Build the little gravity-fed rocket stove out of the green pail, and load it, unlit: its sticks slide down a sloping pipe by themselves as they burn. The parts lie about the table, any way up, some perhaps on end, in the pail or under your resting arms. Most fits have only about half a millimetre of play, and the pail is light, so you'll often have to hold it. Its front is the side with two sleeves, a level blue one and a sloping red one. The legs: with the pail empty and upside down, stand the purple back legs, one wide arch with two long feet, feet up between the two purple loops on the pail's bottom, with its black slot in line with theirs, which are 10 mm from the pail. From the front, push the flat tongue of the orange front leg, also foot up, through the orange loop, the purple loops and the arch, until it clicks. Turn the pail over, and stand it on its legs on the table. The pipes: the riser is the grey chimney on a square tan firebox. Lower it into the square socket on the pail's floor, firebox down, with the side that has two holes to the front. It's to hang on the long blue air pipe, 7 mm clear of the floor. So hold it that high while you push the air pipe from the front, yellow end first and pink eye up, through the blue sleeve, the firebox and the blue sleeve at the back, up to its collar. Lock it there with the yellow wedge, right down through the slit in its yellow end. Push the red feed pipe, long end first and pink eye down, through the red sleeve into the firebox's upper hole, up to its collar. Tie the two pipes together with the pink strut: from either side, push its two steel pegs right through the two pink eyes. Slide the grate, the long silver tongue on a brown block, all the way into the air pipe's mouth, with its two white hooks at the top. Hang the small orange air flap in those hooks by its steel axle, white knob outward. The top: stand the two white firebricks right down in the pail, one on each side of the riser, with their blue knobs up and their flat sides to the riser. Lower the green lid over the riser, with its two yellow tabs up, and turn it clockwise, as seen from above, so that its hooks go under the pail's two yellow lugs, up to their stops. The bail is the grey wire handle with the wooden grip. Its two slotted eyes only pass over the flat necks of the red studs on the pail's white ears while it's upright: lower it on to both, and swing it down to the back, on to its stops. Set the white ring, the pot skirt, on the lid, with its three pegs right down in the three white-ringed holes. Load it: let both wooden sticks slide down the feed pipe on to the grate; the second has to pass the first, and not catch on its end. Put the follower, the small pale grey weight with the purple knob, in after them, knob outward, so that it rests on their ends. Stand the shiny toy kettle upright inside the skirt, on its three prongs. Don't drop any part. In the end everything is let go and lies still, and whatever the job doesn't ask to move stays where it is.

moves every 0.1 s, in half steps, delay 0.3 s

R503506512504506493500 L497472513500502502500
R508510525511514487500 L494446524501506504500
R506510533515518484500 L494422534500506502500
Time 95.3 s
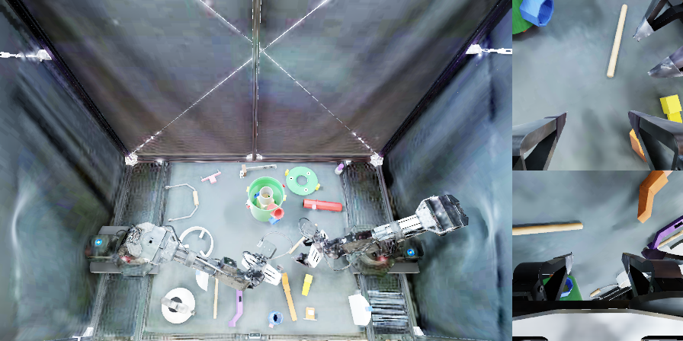C563 R537785309435576509449466421063 L516786300549577542418522553063

R502502533515518486500 L496404544500506498500
R500496533517520486500 L497400546500506498500
R500494533518520487500 L497398546499506496500
R500490533518518489500 L497398548499506496500
R498484535521518493500 L498398552501508496500
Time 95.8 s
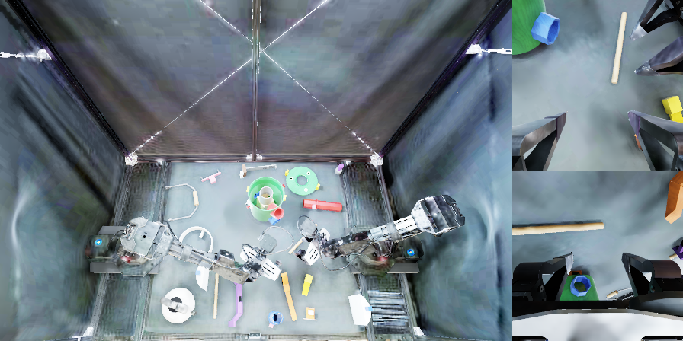C563 R539788316446581522438479424063 L514778305546579540421517559063

R496482536521518495500 L498400552501508496500
R494480534524518496500 L495406557501510494500
R493478537524518498500 L495410563502512493500
R492474535525516500500 L494414567502512493500
R488472534527516502500 L491426574504514493500
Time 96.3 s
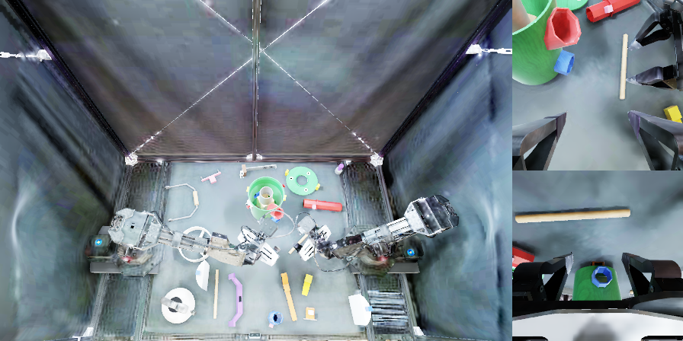C563 R541787325459580544425498434063 L512762316547580538426512566063

R486472534528514503500 L489436579506514492500
R485472531528514505500 L487446580506516492500
R482472529529512509500 L483468582509516494500
R477472524530510511500 L484482584513516493500
R477474524528508512500 L483492582513514493500
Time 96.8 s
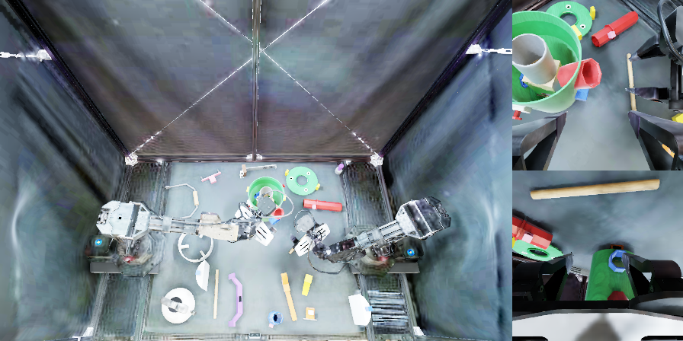C563 R540783333466569563417510445063 L510751331551578535434510575063

R474480519528504514500 L485500582515514492500
R473482517529504518500 L485508580515514492500
R470484513529502518500 L485512580514514490500
R465492509532500523500 L490502552510508491500
R458500504535496526500 L496492526504502493500
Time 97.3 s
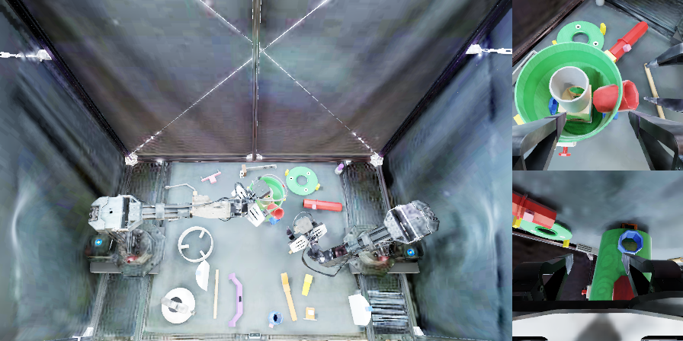C563 R537780338466554577413514452063 L506753347556575535444504582063

R453516495534492531500 L501484504503502495500
R456524490532488529500 L502482500
R466518488522490523500 L502482500
R474516488516490517500 L502482500
R479514489512492516500 L502482500
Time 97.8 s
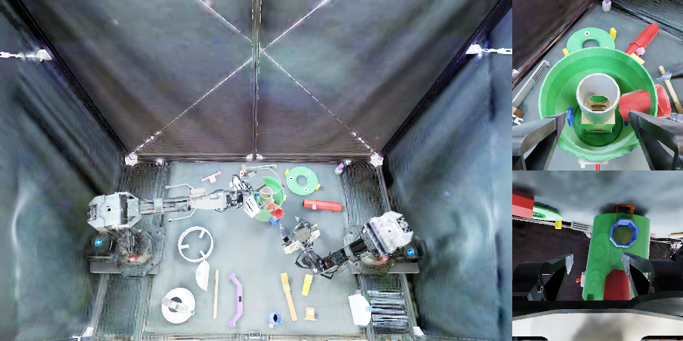C563 R529784339457525587412509454063 L504756355559572536447501585063

R483514490510494514500 L502482500
R485510489507494513500 L502486500
R487506491507494511500 L502490500
R489504490507496511500 L502496501
R490504492506496509500 L502496501
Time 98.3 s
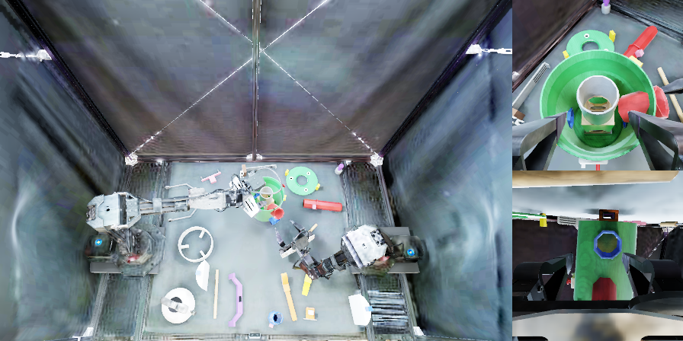C563 R526790337451514586413505450063 L505754355560571536448501585063

R487502491504496509500 L502496501
R490502492504496509500 L502496501
R495496495504498507500 L502496501
R495492495501498506500 L502496501
R495488497501500506500 L500496502
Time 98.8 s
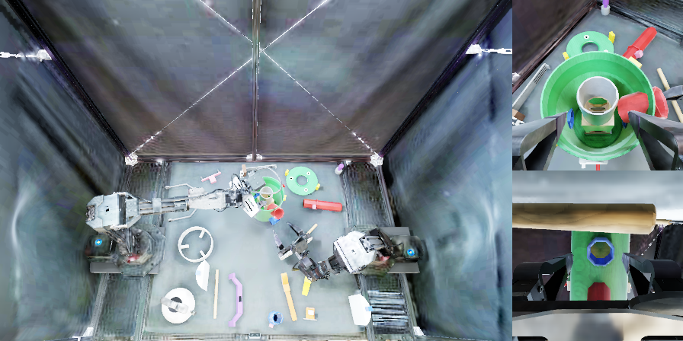C563 R524793336448509585415503448063 L505754355560571536448501585063

R497488497 L500496502
R498488499 L500496502
R500490498 L502496500
R500490498 L502496500
R500490498
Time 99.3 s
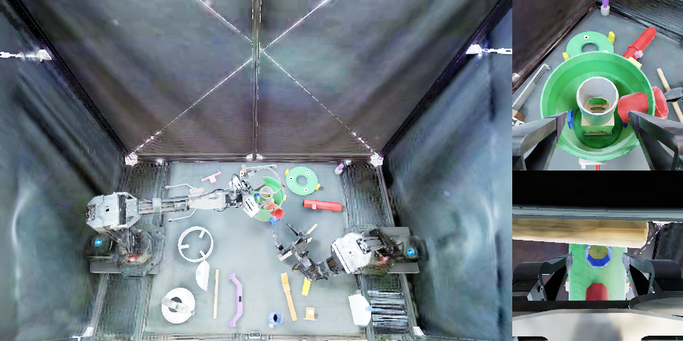C563 R524793336448508585415503447063 L505754355560571536448501585063

R500490498
R500488498
R499492496
R498492499
R498492499
R500494498
R498492499
R498492500
R498492500
R498492499
R498492499
R498492500
R500494500
R498492499
R498492500
R500494500
R498492499
R498492500
R500494500
R498492499
R498492500
R500494500
R498492499
R498492500
R500494500
R498492499
R498492500
R489494515 L510512508
R481494525 L519522512
R480496534 L524530515
R486498528 L515530513
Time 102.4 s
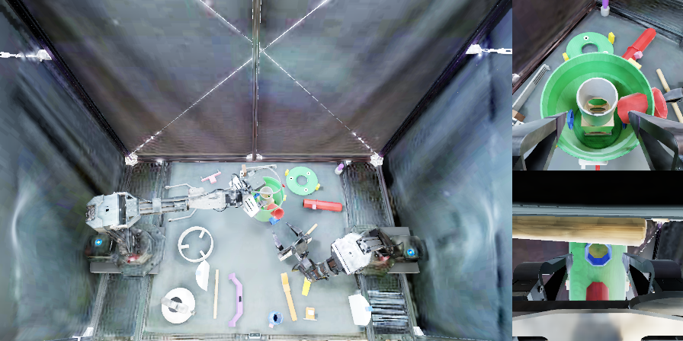C563 R523793335447507585415502447063 L505754355561571536448501585063

R487498522 L514528513
R488498517 L515526511
R489498521 L515528513
R490498519 L513528511
R490498519 L511526512
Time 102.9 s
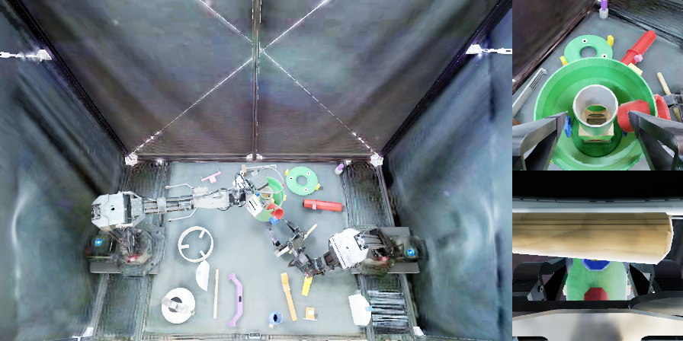C563 R520792340447506585415501447063 L508756357562570536448501586063

R490500519 L511526512
R492498518 L513524511
R495498514 L508522508
R496498507 L503518505
R497498505 L503514505
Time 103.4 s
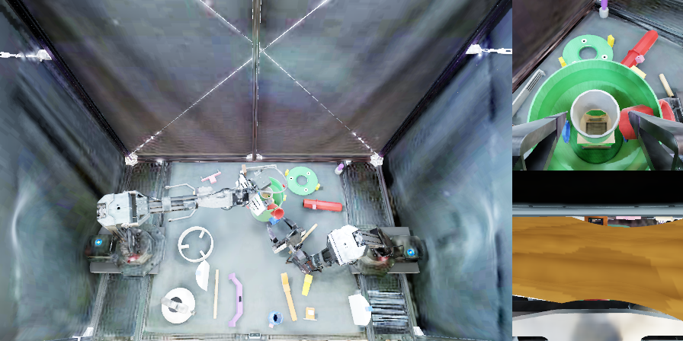C563 R518793343447507585415501447063 L511759358561570536448501586063

R499498504 L501516506
R499498504 L501516504
R499498504 L501516504
R499498504 L501516504
R499498504 L501516504
R499496504 L501516504
R499498504 L501516504
R500498502 L501516504
L500510502
L500506502
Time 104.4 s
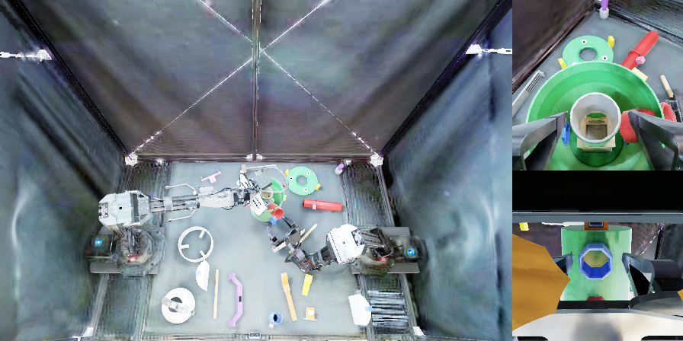C563 R517793344447507585415501447063 L511760359561570536448501586063

L500504502
hold
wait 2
R500496502500500502460 L500502502500500498460
R500498502500500502460 L500502502500500498460
R500498502500500502460 L498502500500500500460
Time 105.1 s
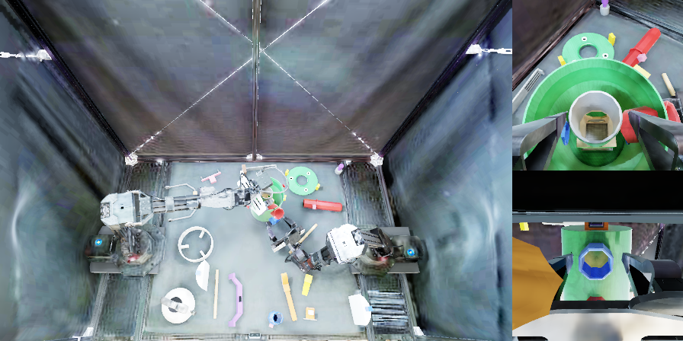C563 R517793344447507585415502447063 L511761359561571536448501586063

R500498498500498502460 L498504500500500500460
R500498498500498502460 L498504500500500500460
R498498499500498502460 L498504500
L498504500
L498504500
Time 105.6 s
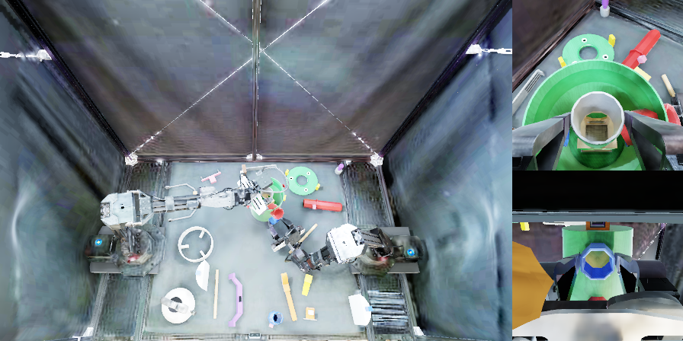C563 R518793345448506585415502447042 L512761359561570536448501585050

L498504499
L498504499
L498504499
L498504499
L498504499
hold
L499504496
L498472499
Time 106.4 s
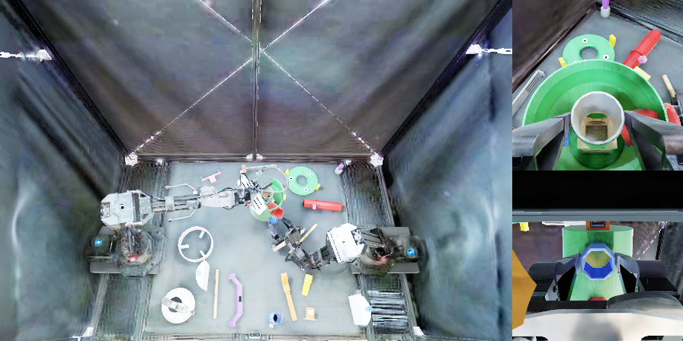C563 R517793345447506585415501447042 L512761359561570536448501585050

L498442499
L496398501
R504500501 L497360503
R504502501 L495338505
L493336504
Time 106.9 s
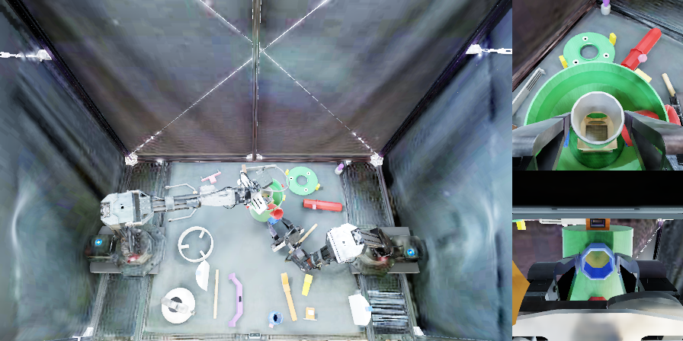C563 R517792344446505584416501446042 L511758359560572536448501585050

L491340504
L491340504
L479346505501502498490
L469356508500506500490
L452400514499510502490
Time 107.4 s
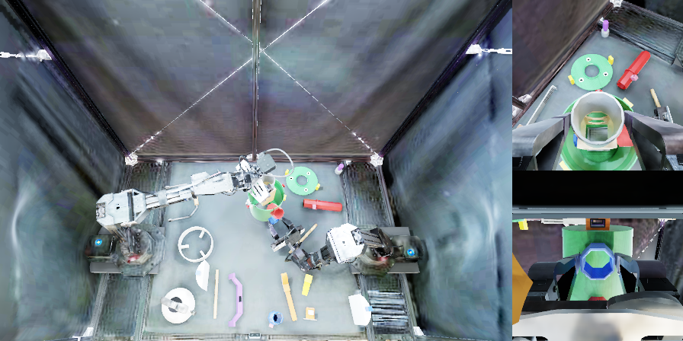C563 R517792345447506585415501447042 L511726360560571536448501585050

L437430520499512504490
L427444520499512502490
L445448510500508498490
L442464508501508496490
L432480508501510496490
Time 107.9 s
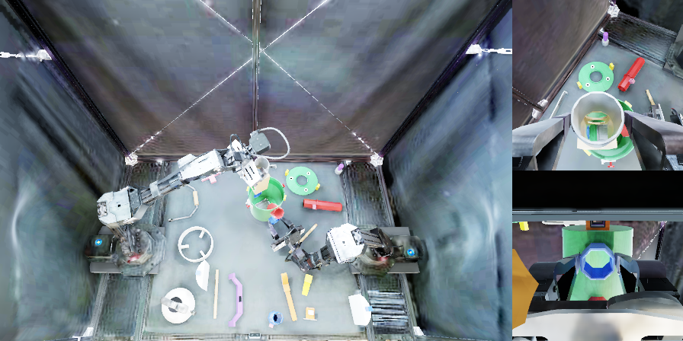C563 R517792345447506585415501447042 L502708364559574531454500589050

L417492514500510498490
L439494513
L447512511
L446532505499504496490
L436540509499504496490
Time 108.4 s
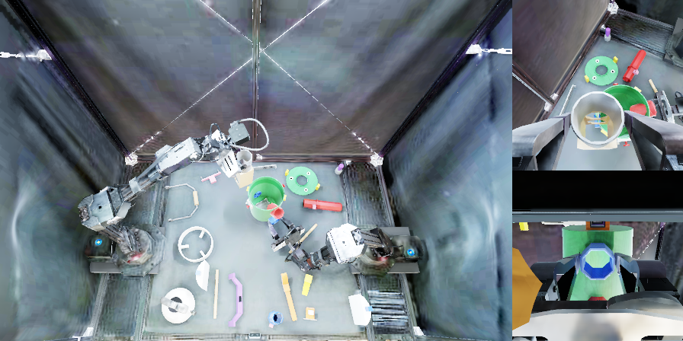C563 R517792345447506585415501447042 L488705369561573529457501590050

L451524512
L459534508
L460548504499502496490
L452560508
L465540507
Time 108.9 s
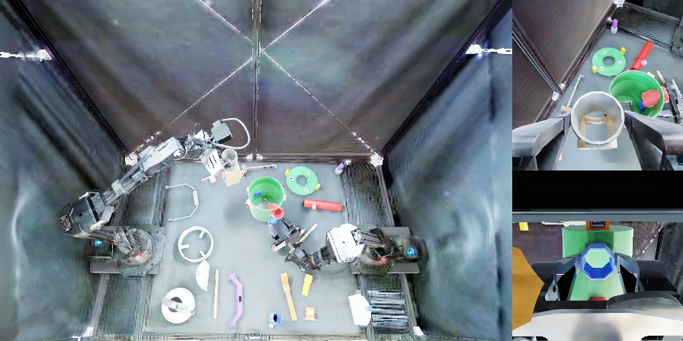C563 R517792345447506585415501447042 L478712372563573528458502591050

L468544506500498498490
L466554504501498498490
L461566508
L471546507
L475550506499496496490
